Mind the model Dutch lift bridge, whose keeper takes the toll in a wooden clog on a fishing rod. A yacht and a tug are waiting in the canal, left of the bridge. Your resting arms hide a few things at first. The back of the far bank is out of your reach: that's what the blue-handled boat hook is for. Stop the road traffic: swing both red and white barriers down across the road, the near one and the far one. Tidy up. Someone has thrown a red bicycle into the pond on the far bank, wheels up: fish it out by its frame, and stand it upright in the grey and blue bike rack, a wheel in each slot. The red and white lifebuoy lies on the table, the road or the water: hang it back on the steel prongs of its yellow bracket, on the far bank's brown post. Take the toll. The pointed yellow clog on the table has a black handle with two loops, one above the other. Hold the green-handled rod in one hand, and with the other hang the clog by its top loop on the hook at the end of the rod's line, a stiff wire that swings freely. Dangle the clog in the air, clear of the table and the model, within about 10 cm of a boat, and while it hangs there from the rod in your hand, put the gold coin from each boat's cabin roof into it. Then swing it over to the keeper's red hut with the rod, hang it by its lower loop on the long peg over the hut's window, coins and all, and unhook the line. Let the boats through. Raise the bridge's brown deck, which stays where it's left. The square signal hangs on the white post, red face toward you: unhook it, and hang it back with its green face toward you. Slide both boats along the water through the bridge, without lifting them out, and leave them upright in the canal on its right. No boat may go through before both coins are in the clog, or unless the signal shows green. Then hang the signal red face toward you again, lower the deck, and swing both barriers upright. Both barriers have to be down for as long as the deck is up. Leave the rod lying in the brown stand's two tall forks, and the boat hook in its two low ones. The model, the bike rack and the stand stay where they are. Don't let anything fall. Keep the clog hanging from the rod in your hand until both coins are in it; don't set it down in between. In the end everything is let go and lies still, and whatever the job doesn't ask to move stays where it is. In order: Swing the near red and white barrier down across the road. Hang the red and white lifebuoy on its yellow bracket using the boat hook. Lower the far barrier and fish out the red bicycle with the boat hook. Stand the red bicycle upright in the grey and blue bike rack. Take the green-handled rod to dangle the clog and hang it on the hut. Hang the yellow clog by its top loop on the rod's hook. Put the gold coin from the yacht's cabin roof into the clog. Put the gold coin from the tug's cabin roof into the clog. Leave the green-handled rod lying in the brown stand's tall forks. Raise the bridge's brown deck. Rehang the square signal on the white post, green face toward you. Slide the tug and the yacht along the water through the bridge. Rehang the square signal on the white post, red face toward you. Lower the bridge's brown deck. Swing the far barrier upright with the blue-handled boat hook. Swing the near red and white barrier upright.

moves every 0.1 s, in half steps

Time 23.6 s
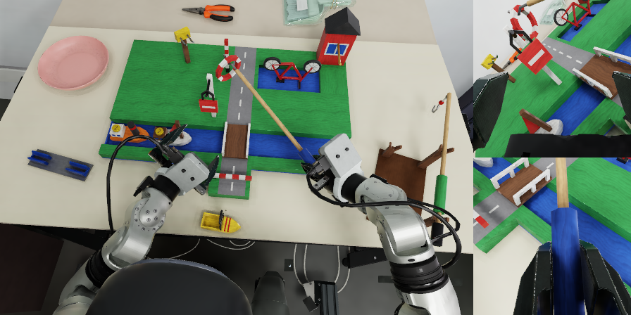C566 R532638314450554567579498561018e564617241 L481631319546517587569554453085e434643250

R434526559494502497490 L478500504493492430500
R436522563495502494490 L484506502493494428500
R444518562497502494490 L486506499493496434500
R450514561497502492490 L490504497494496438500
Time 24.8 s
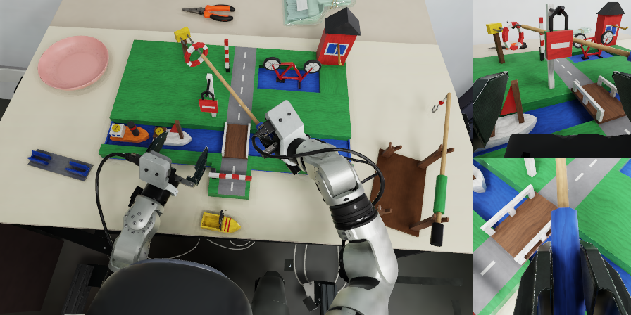C566 R514644331452559565580499560018e550620261 L474635321541497591591502459085e444649237

R497486506 L515494490500506496500
R498492504 L512496495
R498496500 L506500497
R498496500
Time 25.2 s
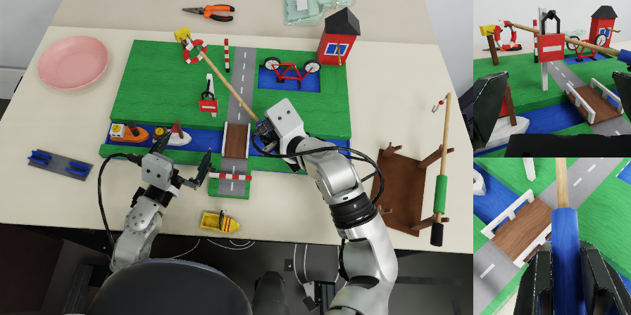C566 R514643332452558566579497561018e550620262 L476634320543496590590500457085e445649237

hold
hold
hold
hold
hold
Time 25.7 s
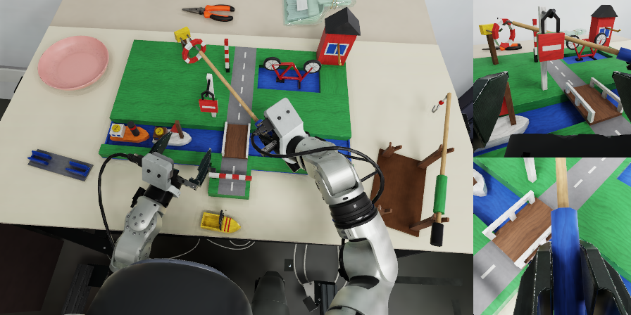C566 R513642332452558566579497561018e549620262 L476634320543497590590500457085e445649237

R483502508502506502490
R465504514504510504490
R462502524504508504490
R477498531502506502490
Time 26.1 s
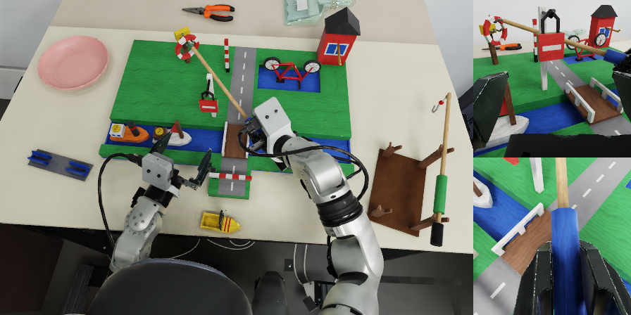C566 R508642334453556568581497558018e546621264 L476634320543497590590500457085e445649237

R493504525498504498490
R497512512493502495490
R502516502489500493490
R502516498487500491490
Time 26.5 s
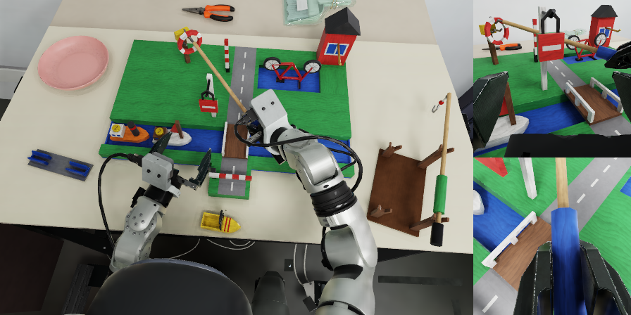C566 R507643337456559568582497557018e543619267 L476634320543497590590500457085e445649237

R501518494487500491490
R503518494485500491490
R514514478489500493490
R524512463491500495490
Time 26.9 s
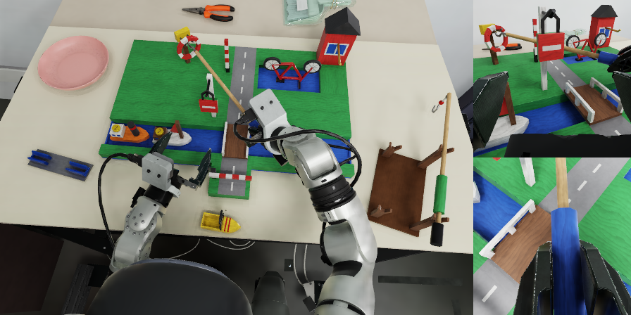C566 R509645335458565563582496557018e543618267 L476634320543497590590500457085e445649237

R531506449496500498490
R532500444498502500490
R505494469500514502490
R476488498504526504490
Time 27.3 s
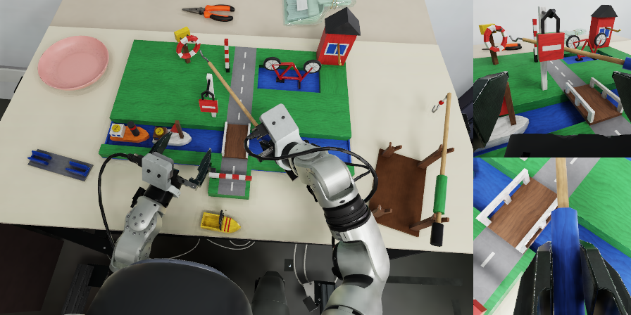C566 R512645329462566565585496553018e546622263 L476634320543497590590500457085e445649237

R458490522505534506490
R463494532502538504490
R497498526500530502490
R530504517500520498490
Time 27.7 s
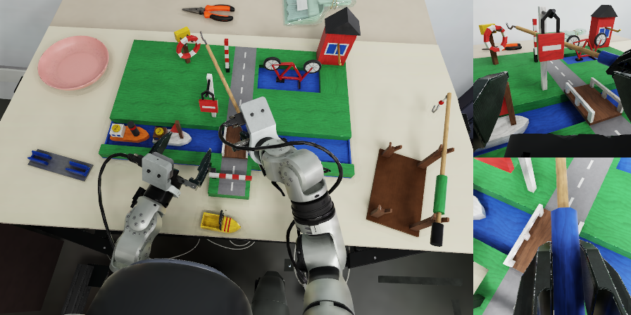C566 R506643333471563573593499538018e535626266 L476634320543497590590500457085e445649237

R565506505499512494490e543492490
R564508495
R561518490
R551526489494496501490
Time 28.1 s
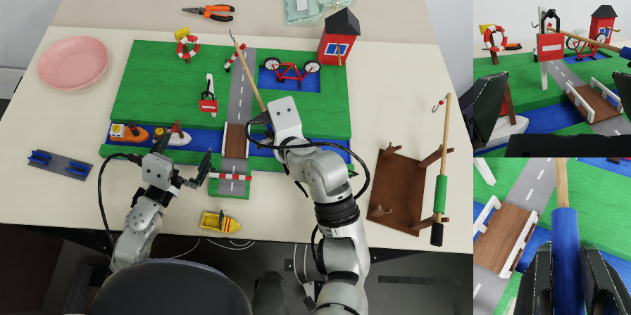C566 R519643333477563574594496533018e543624264 L476634320543497590590500457085e445649237

R545532489494496501490
R543542490492498499490
R535548492492500499490
R531550493494500497490
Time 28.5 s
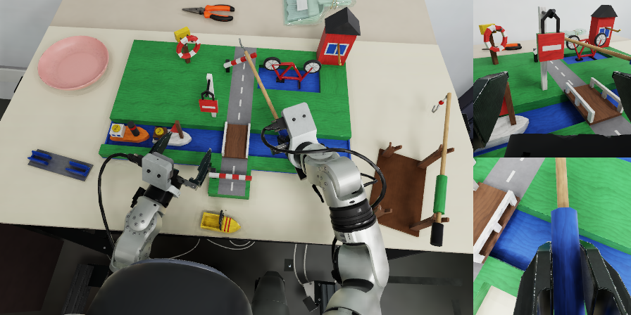C566 R525648332475565572594497535018e548623261 L476634320543497590590500457085e445649237

R522548496494500499490
R519548494494502497490
R514534495494502497490
R510522495
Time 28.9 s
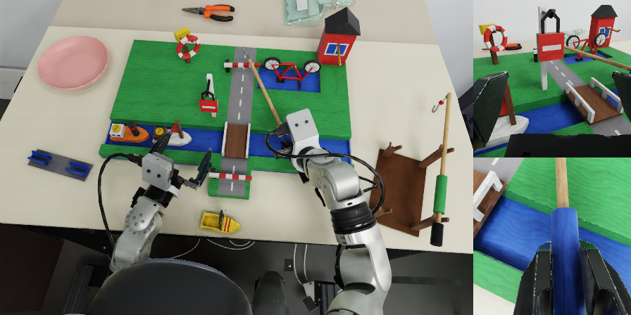C566 R528653332476566571594497534018e550624258 L476634320543497590590500457085e445649237

R515514470
R525510447498502498490
R530504421
R527498409500498502490
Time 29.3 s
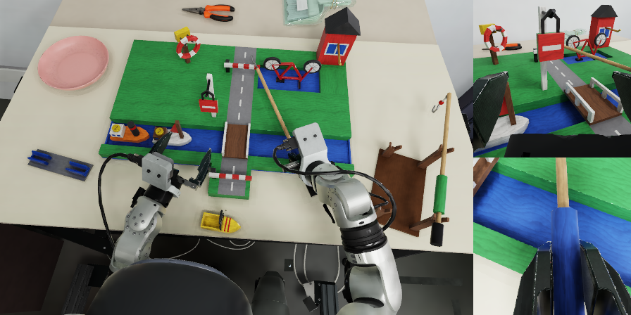C566 R533655323478566572594496533018e554627251 L476634320543497590590500457085e445649237

R526494401500500504490
R524494399500502504490
R515488410500520502490
R508486419498536500490
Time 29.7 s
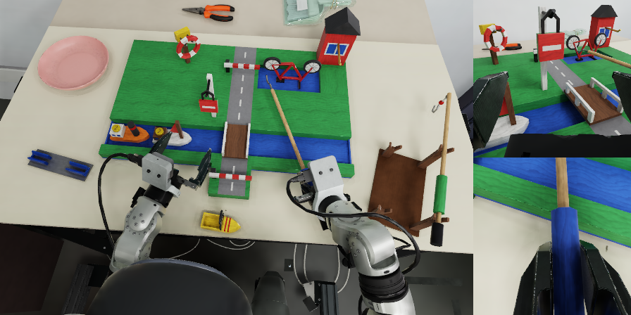C566 R537654307483566573597497526018e557631237 L476634320543497590590500457085e445649237

R491494449496534500490
R493504473494526497490e468526503
R489510491491518495490e489506509
R478514496490516501490
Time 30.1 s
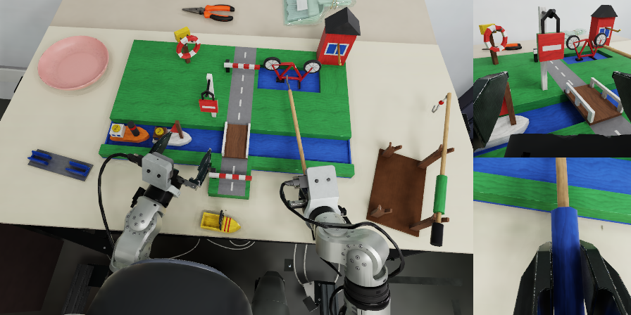C566 R536652304497566575600495509018e549637238 L476634320543497590590500457085e445649237

R468518497490516505490
R472520497490516503490
R464520506492520503490e486504518
R457520516492522503490e477504529
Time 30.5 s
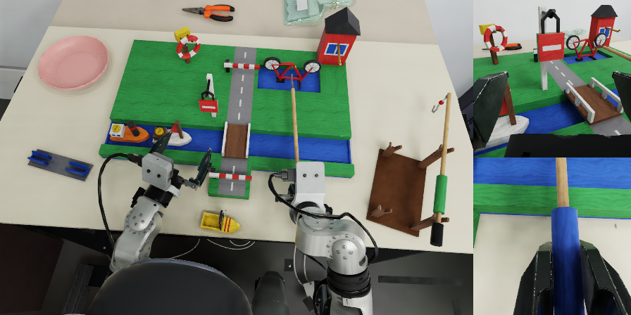C566 R532653306505567574600496496018e545639241 L476634320543497590590500457085e445649237

R465520510492516503490
R480520500492506503490
R497516492492502499490
R495512492
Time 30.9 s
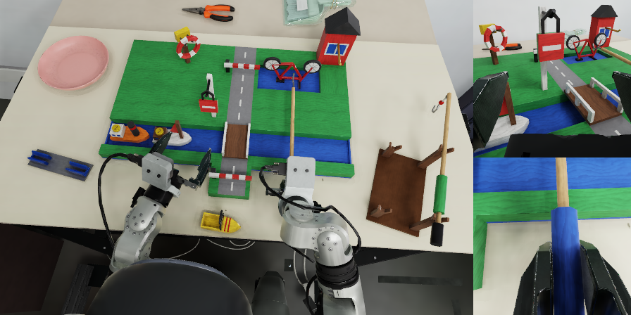C566 R529654307509569572599497490018e543639244 L476634320543497590590500457085e445649237

R493512493
R489512491496496500490
R493510493
R497506494
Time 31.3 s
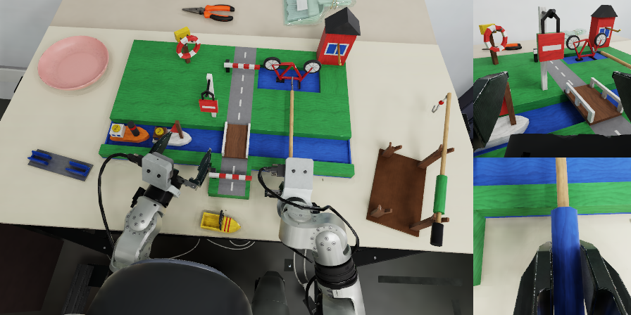C566 R528655306509570571600497491018e543639244 L476634320543497590590500457085e445649237

hold
hold
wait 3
R501502514496500500490 L500500500500500500460
R503502528 L500500500500500500460
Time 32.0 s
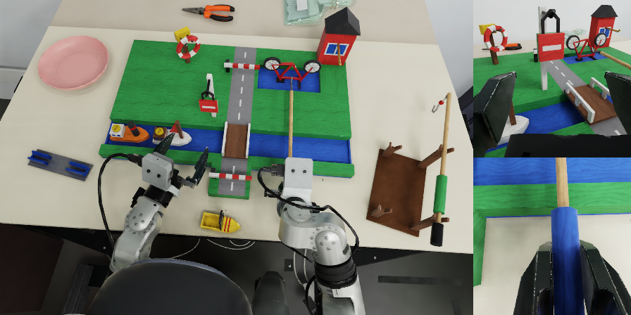C566 R528655307509570571600497491018e543639244 L476634320543497590590500457072e445649237

R504504538494502501490 L500496500507500509463
R506504540 L498494498514500519483
R508502541 L498488498526502536494
R508500543 L498486498533504547500
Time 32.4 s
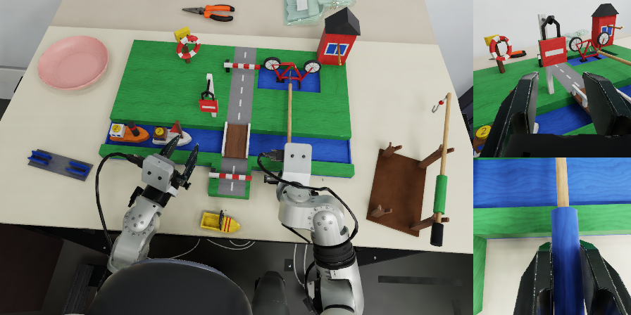C566 R528656314508572569600497491018e542636250 L475633320544494590589515457036e442648237

R509484529 L500482498538506554500
R508468515 L500478498542506558500
R505460506 L498478498542506558500
R502460504 L498478498542506560500
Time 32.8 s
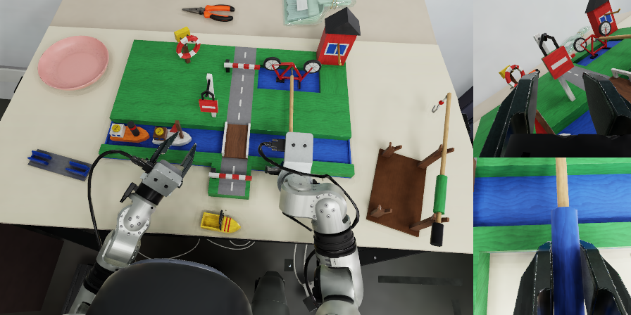C566 R529651317509572569600496491018e542634254 L474630320551489585576552461036e434645240

R502466502502500502490 L498480500542506560500
R502470502e521480508 L496480500544504560500
R502470502506500501490e525480506 L496482500544502558500
R500468504506500499490 L496480500546500558500
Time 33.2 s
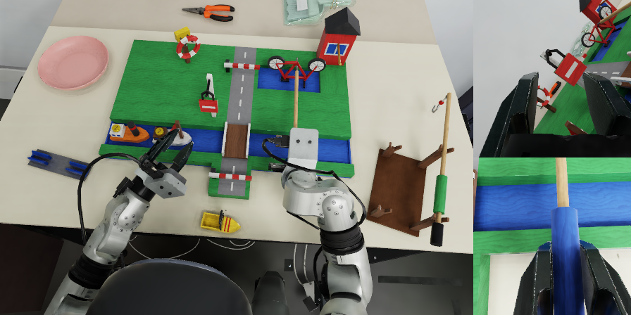C566 R530647316510571569599496490018e545632255 L474626320558487580551583476036e428641243

R492470503512498501490 L496480502548498557500
R496470502518498500490 L496482502548498555500
R502470502522500500490 L498482504550496555500
R506470503524504498490e516500484 L500484504552494553500
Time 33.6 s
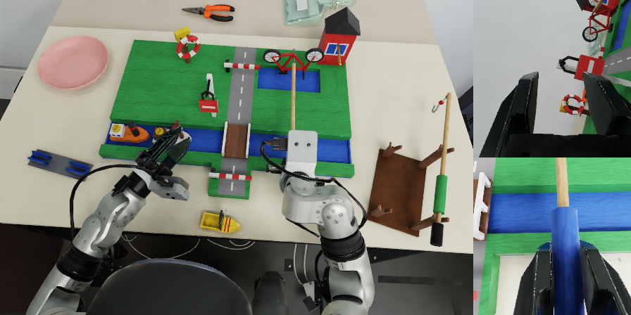C566 R528644316508565575600497492018e546632253 L474623320563485576522598502036e424638245

R519474488522492500490e537496464 L501484506554490553500
R529482469520480500490 L501486506553490551500
R529484467516474500490 L503486508555488551500
R528476477516478498490 L503488510557486548500
